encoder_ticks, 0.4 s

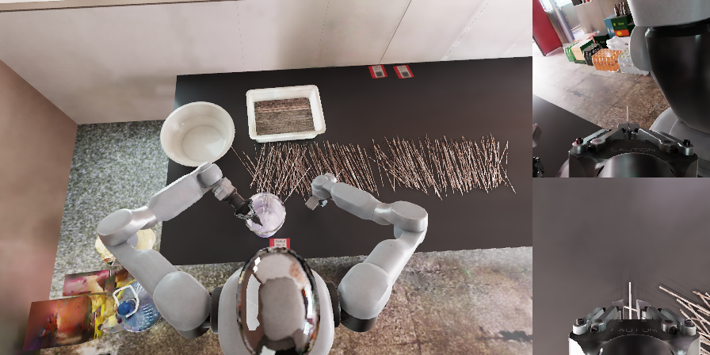R joints -2 46 -66 83 -26 -2 -58, 433 -245 35, 6 -4 -100, 70 72 1, 19. L joints -7 -42 60 -92 -37 -32 74, 277 30 296, -58 -65 -49, -59 75 -30, 1. Camera 52 12 1389, 37 -1 -93, -4 -100 -1
2026,2567,1300,2989,1747,2028,1385,19,1967,1569,2733,1006,1628,1680,2891,1

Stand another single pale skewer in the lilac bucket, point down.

2025,2570,1296,2987,1741,2029,1384,20,1958,1552,2761,1030,1631,1660,2875,0
